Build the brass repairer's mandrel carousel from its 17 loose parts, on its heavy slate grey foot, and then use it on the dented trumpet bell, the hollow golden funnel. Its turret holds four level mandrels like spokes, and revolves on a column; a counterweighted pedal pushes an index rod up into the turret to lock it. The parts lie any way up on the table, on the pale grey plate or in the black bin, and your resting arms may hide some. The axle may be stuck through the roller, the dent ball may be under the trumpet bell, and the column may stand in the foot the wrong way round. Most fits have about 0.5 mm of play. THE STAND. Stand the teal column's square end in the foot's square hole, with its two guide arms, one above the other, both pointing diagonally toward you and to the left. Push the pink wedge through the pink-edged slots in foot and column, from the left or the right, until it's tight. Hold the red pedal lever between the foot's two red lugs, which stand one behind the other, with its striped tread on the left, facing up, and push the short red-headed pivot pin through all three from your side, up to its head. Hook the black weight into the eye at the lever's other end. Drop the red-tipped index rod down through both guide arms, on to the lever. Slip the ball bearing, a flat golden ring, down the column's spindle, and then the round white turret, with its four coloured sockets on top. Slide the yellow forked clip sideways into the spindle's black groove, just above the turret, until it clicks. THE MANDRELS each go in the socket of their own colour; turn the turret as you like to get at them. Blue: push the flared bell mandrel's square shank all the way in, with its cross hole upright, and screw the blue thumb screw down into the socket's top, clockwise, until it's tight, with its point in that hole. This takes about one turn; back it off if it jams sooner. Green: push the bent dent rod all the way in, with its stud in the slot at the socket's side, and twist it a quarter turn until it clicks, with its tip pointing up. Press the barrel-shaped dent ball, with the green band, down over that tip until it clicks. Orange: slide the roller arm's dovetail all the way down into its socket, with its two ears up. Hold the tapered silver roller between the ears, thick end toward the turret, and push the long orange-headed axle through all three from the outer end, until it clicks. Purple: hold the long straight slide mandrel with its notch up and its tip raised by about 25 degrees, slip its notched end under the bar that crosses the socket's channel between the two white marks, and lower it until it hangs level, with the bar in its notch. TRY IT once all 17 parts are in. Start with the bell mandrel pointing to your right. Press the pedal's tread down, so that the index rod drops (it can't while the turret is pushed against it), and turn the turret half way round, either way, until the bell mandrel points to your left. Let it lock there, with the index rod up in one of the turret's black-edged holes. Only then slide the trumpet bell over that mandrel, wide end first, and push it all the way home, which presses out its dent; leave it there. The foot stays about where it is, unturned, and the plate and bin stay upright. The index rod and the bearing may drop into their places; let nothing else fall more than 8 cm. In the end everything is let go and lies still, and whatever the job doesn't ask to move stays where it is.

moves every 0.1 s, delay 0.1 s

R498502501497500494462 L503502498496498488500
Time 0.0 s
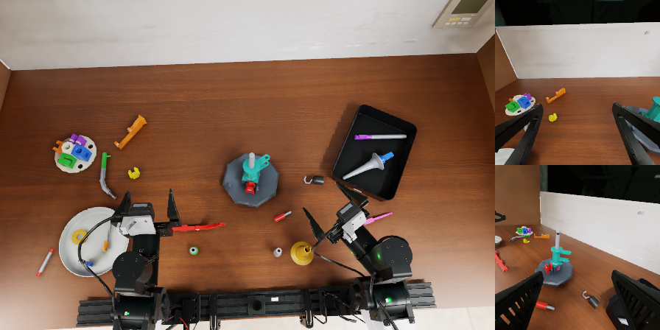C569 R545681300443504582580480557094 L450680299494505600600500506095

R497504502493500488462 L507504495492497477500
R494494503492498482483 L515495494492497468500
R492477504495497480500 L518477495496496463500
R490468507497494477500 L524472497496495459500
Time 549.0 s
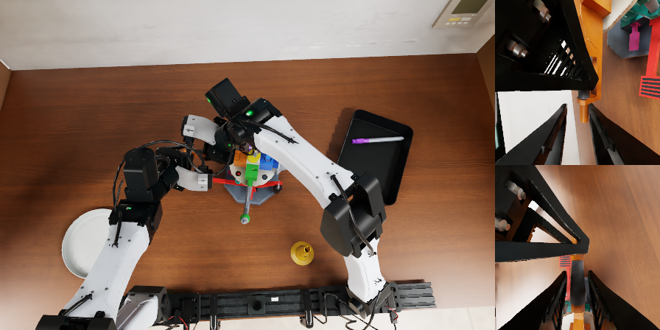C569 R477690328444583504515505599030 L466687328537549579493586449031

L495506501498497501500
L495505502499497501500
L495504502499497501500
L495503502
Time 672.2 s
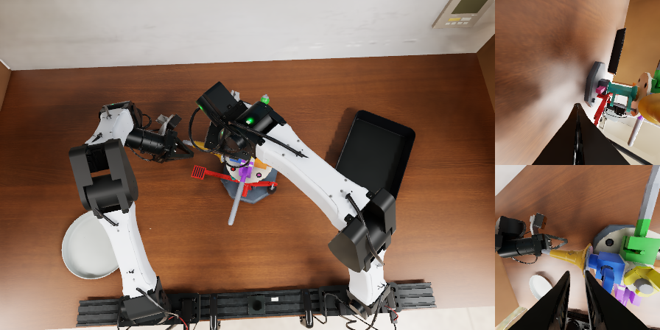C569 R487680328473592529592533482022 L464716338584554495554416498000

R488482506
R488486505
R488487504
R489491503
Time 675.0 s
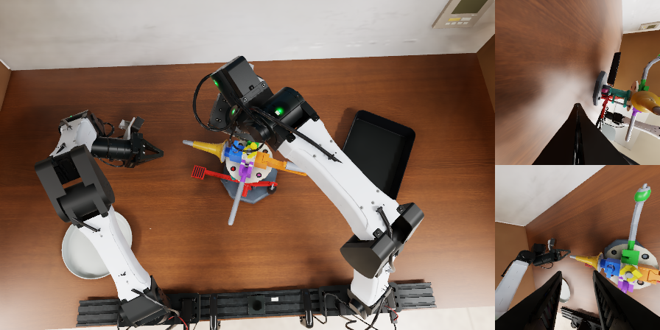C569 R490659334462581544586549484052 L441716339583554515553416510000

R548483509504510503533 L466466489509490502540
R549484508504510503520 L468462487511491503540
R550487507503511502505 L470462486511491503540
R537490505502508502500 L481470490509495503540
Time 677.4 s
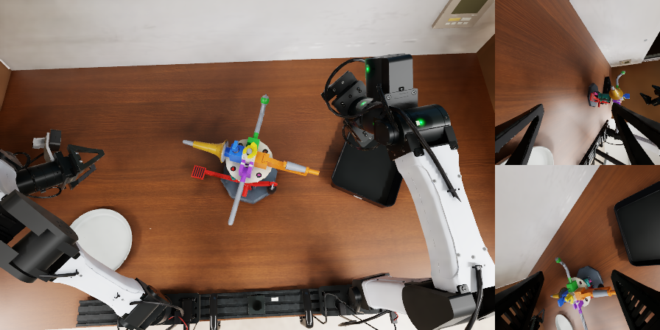C569 R553653339488578562565553446093 L409690323567550554555417508093

R516500492500504500500 L503488495503500502500
R516500492500504500500 L503489495503500502500
R515500491500503500500 L503490496503500502500
R512500492 L502495497
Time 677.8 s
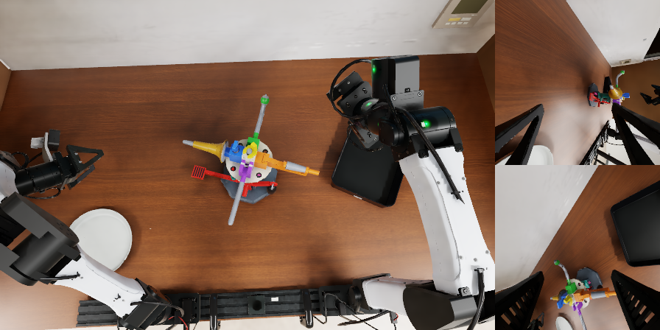C569 R556653339490578562564553444093 L410688322566550555557418506093

R509500492 L501499499
R507501493
R507501493
R507501493
R507501493
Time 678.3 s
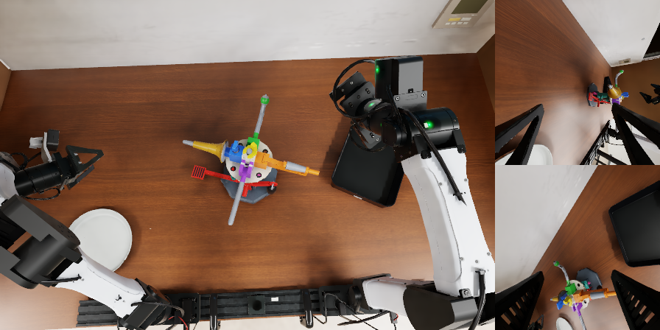C569 R557653338491578562563553443093 L410687322566550556557418505093

R505499494
R502499497
hold
R499502499
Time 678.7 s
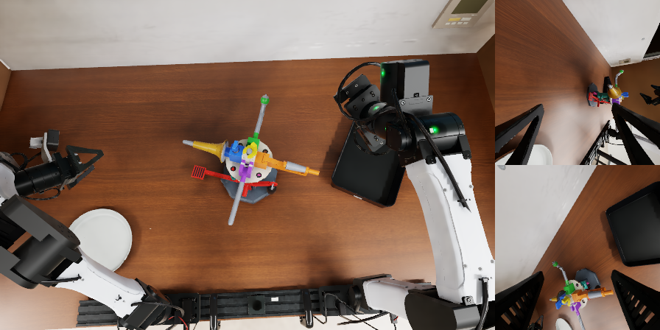C569 R558653337492577563563553443093 L410687322566550556557418505093

hold
hold
hold
hold
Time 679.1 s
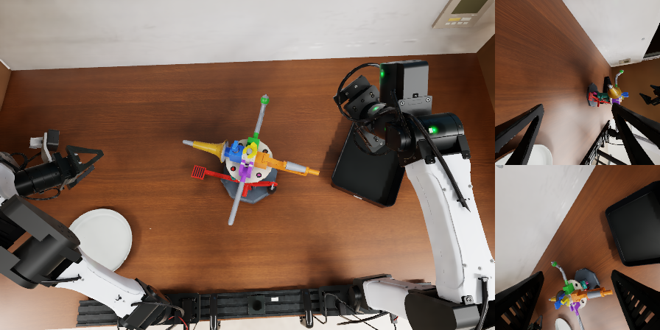C569 R559653337492578562563552443093 L410687322566550556557418505093

R513503507500499499500
R526506513499499498500
R533509518498498497500
R531516521496495495500
R529518523495492493500
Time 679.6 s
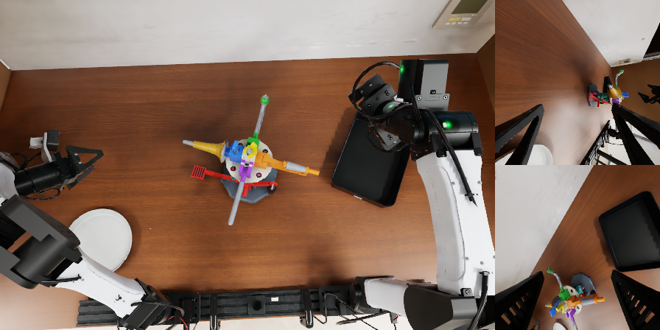C569 R568656339494580560563550440093 L410687322566550556557418505093

R528514522496491492500
R528516521496490490500
R528518520495489489500
R528521519494490488500
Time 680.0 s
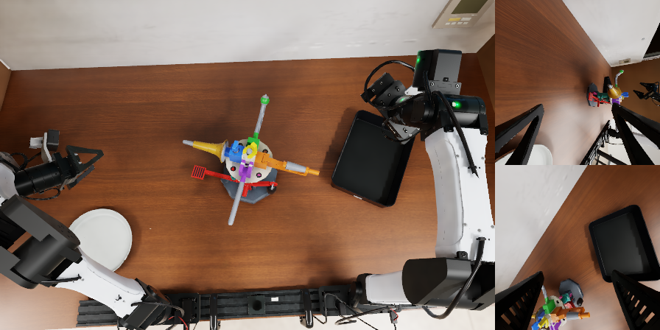C569 R579663344497584554570540441093 L410687322566550556557418505093

R527524519494490487500
R527527519494490487500
R528527518494491486500
R528529519494491486500
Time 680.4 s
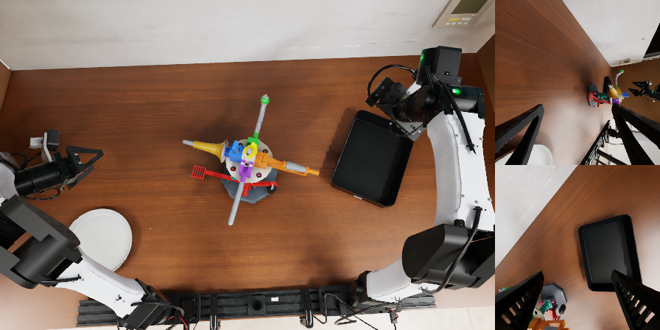C569 R587673347501589545579527445093 L410687322566550556557418505093

R527531518495492486500
R527531518495492486500
R525536515494494487500
R524542512493494488500
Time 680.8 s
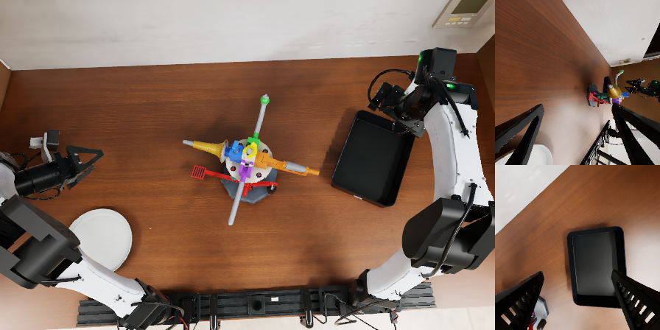C569 R594682352508591541586515451093 L410687322566550556557418505093

R522546510492495489500
R520549507492496491500
R518551507493497493500
R516550506494498494500
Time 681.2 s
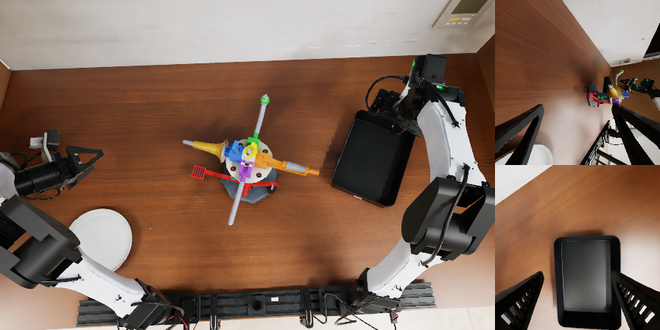C569 R600694356514591538589505455093 L410687322566550556557418505093

R514551505495499496500
R512550504495500497500
R510546503495500498500
R507534501496500498500
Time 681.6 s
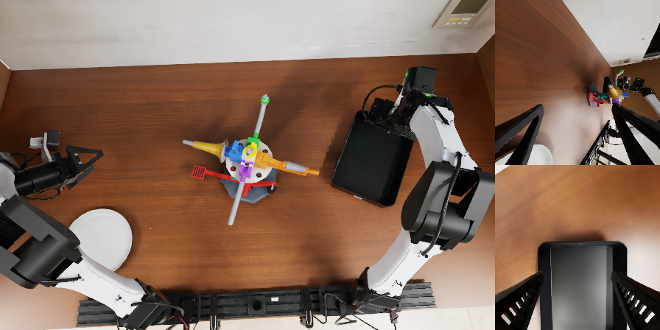C569 R604707358516592537590501457093 L410687322566550556557418505093

R506529501497501499500
R505527502
R505528502497501499500
R504528499496501499500
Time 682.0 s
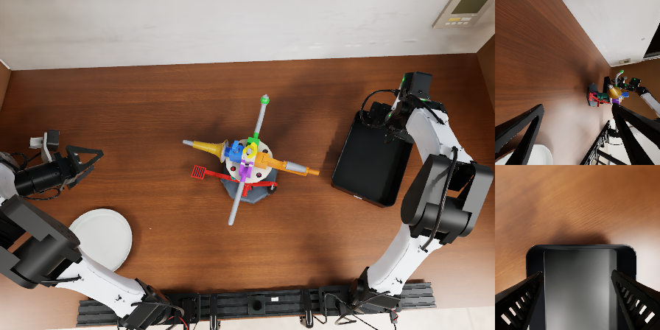C569 R605713359517591537590501457093 L410687322566550556557418505093

R504525499497501499500
R504522500
R504522500497501499500
R504522499497501499500
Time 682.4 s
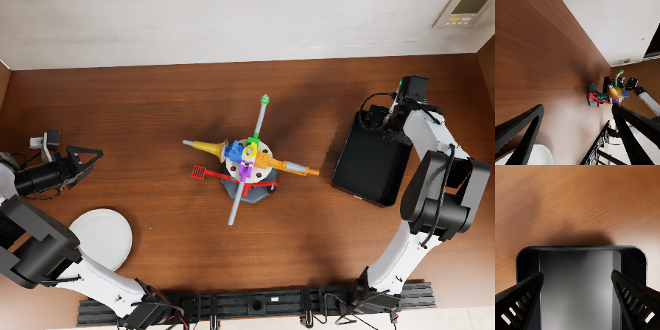C569 R605717360517592537590501457093 L410687322566550556557418505093

R503523499497501499500
R503521499497501499500
R503519499497501499500
R503516498497501499500
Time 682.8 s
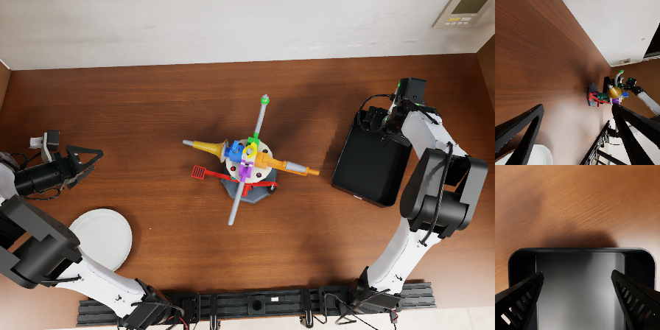C569 R606720360517592537590501457093 L410687322566550556557418505093

R503514498497501499500
R503514498497501499500
R503514498497501499500
R503514498497501499500
R503511499
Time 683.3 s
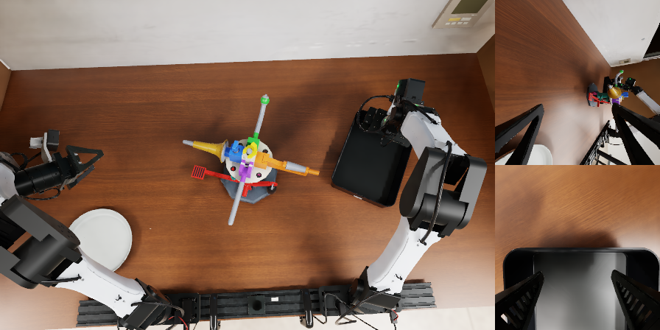C569 R606721360517592535590500457093 L410687322566550556557418505093

R502505500
hold
R501499501
hold
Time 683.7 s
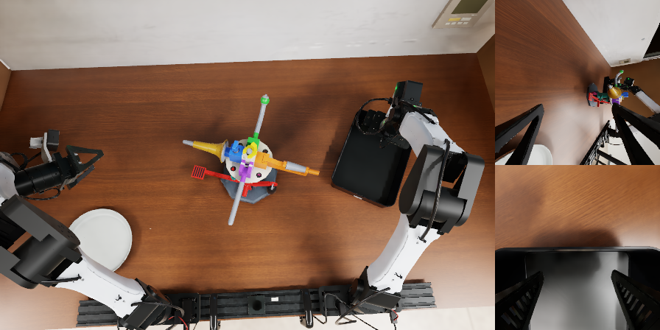C569 R606724359518593534590498457093 L410687322566550556557418505093

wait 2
R503499507
R506499514
R508498520
R508494521
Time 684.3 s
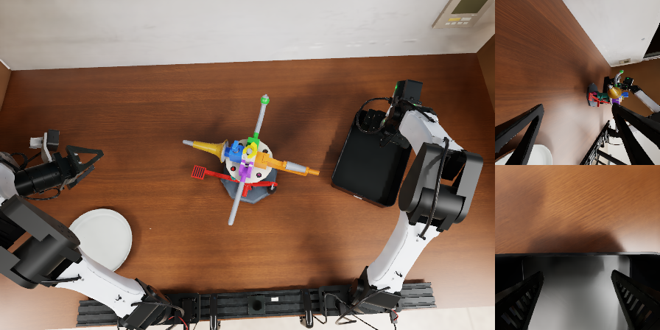C569 R607725361518593533590498456093 L410687322566550556557418505093

R506492517
R504493515
R503494513
R502495512
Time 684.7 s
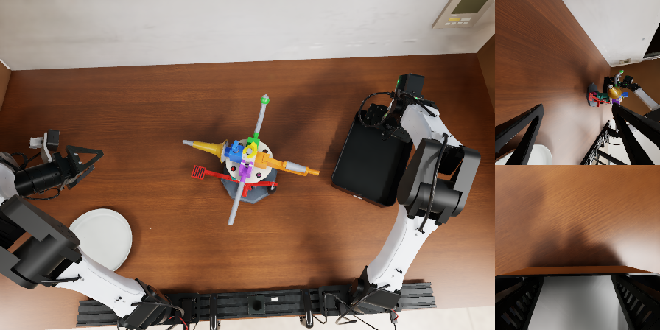C569 R609725365518593533590498456093 L410687322566550556557418505093

R502494512
R503493513
R502493513
R502494512
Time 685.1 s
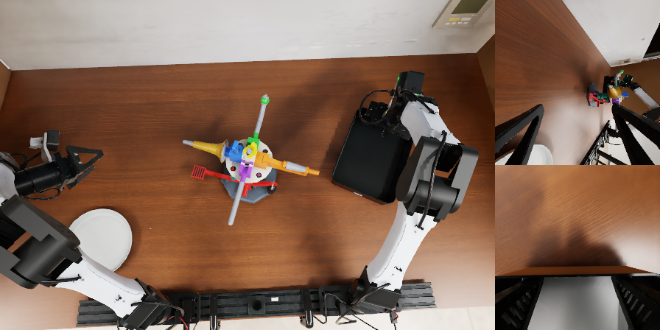C569 R610725367518593532590498456093 L410687322566550556557418505093

R502494511
R501494509
R501494508
R501494506
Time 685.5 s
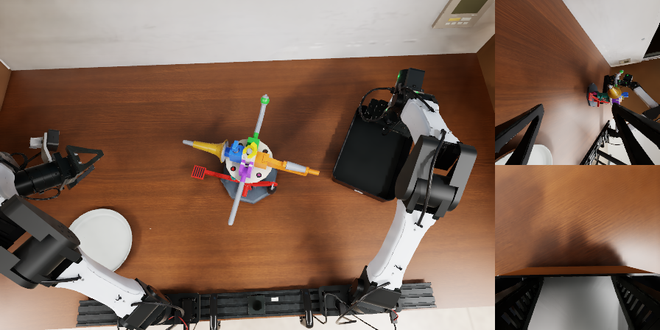C569 R610725369518593533590498456093 L410687322566550556557418505093

R500494506
R500494506
R501494506
R500495505
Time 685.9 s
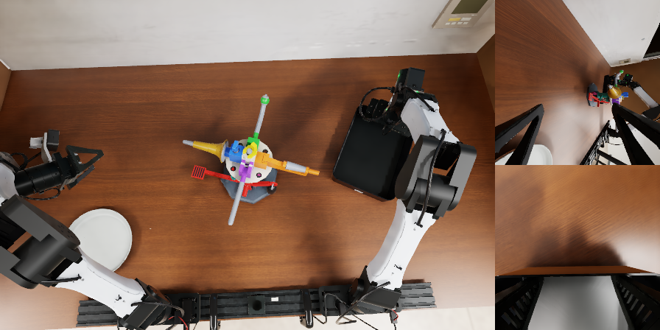C569 R610725369518593533590498456093 L410687322566550556557418505093

R500496503
R499498502
R499499501
hold
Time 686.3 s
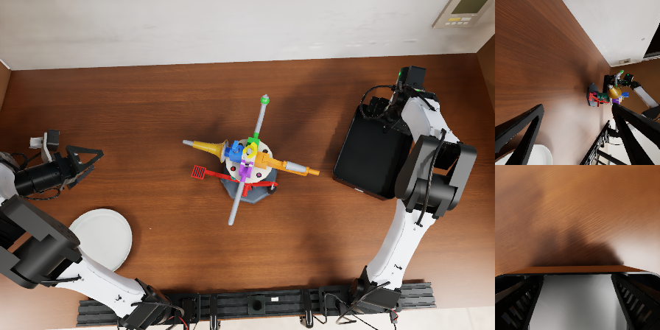C569 R611724370518592534590498456093 L410687322566550556557418505093

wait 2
R498497495
R496494491
R493483484
R490472479
R489449478
R488434478504500500500
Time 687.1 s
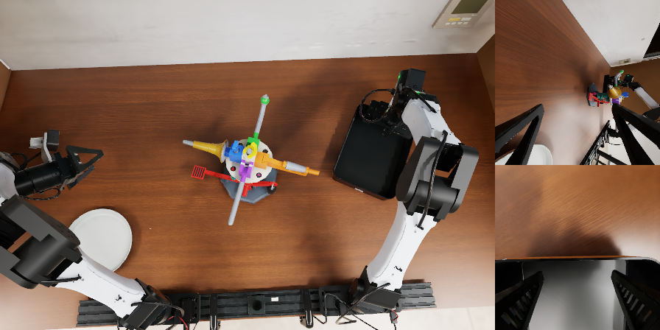C569 R609722366518594531590497456093 L410687322566550556557418505093

R487428476504500500500
R485429475503500500500
R484432473
R483430476504501499500
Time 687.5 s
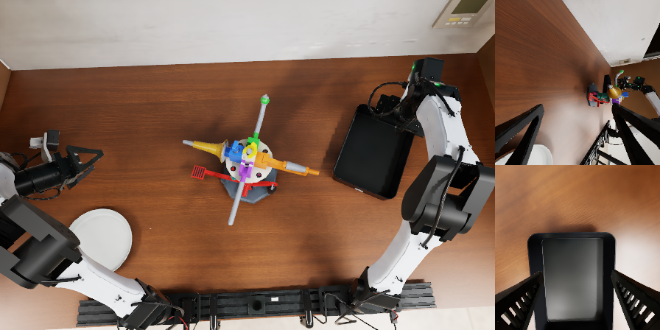C569 R607702357517594529590497457093 L410687322566550556557418505093

R482429478506501499500
R481430479508501499500
R484444483507501499500
R487457486506501499500
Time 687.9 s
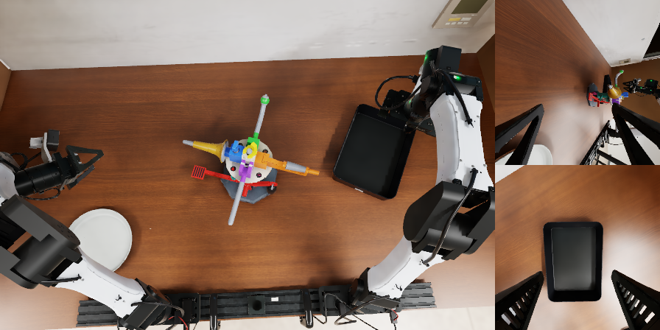C569 R603684348517594530590498457093 L410687322566550556557418505093

R490473492504501499500
R492483495503501499500
R493486497503501499500
R494487497503501499500
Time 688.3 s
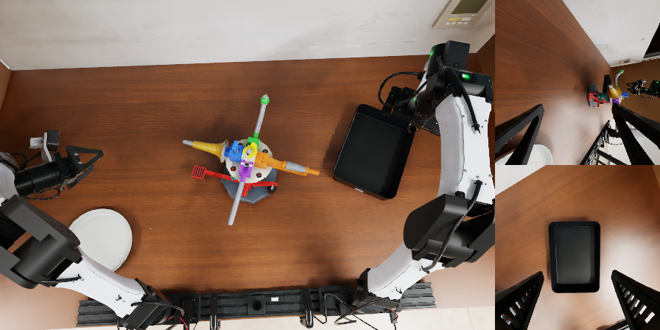C569 R602678346517593531590498457093 L410687322566550556557418505093

R494487497503501499500
R494487498503501499500
R495488498503501499500
R498491499
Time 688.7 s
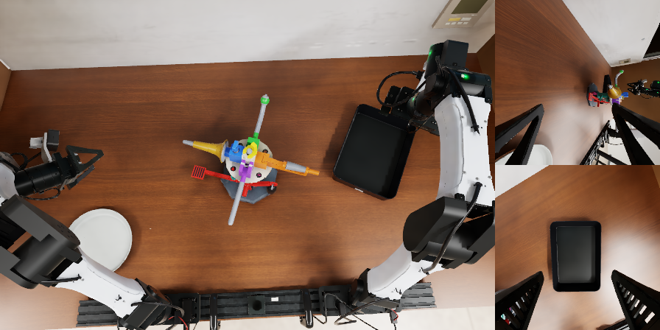C569 R600676346517593532590499457093 L410687322566550556557418505093

R500496499
hold
hold
hold
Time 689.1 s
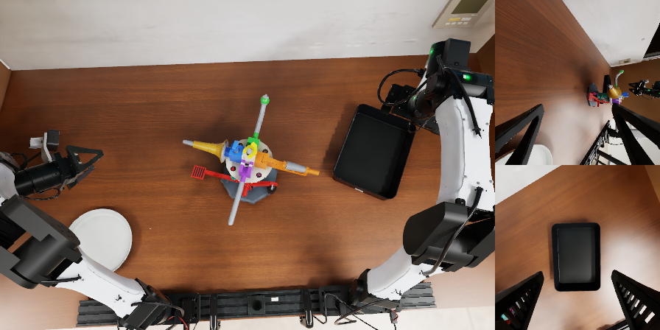C569 R600674346518592534590499456093 L410687322566550556557418505093

hold
hold
hold
hold
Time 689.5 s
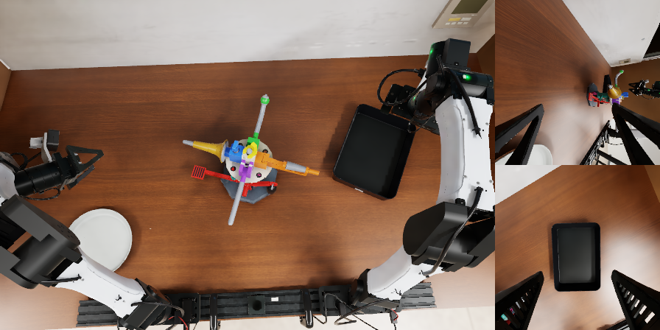C569 R600674346518592534590499456093 L410687322566550556557418505093

hold
hold
hold
hold
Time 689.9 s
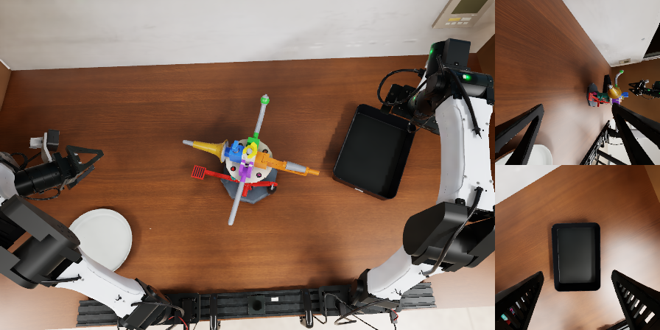C569 R600674346518592534590499456093 L410687322566550556557418505093

hold
hold
hold
hold
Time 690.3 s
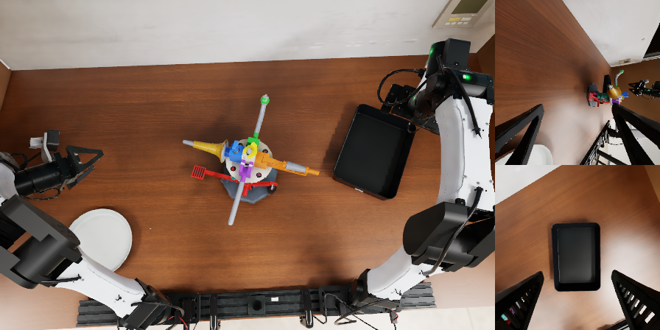C569 R600674346518592534590499456093 L410687322566550556557418505093

done
